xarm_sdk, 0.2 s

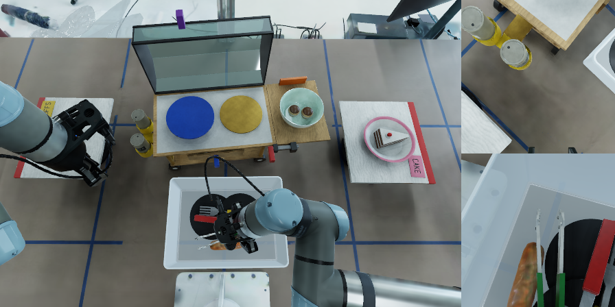R 223 -45 47, -8 23 -97, 96 29 -1, 24. L 355 283 242, 0 0 -100, -73 -68 0, 36. Camera 177 -26 811, 35 -1 -94, -2 -100 0
right.set_servo_cartesian([222.7, -45.3, 47.0, -179.7, -14.3, 106.8])
right.set_gripper_position(235)
left.set_servo_cartesian([354.7, 283.2, 241.6, -179.8, 0.0, -47.1])
left.set_gripper_position(353)

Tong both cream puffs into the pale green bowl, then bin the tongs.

right.set_servo_cartesian([222.8, -44.2, 43.6, -179.8, -14.4, 106.9])
right.set_gripper_position(540)
left.set_servo_cartesian([355.0, 283.1, 241.6, -179.8, 0.0, -47.1])
left.set_gripper_position(348)
